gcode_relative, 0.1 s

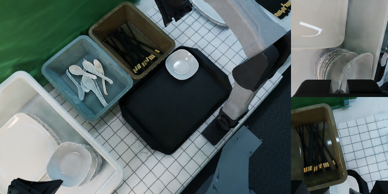R 379 -349 219, 37 -9 -93, -24 -97 -1, 39. L 257 257 149, 25 -59 -77, 19 -75 64, 1. Camera 149 3 778, 18 -19 -97, -70 -71 1

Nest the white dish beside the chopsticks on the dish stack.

T1 G91 G1 X0.0 Y0.0 Z0.0 A0.0 B0.0 C0.0 S38.2
T2 G91 G1 X-0.3 Y0.0 Z-2.4 A0.0 B0.0 C0.0 S0.0
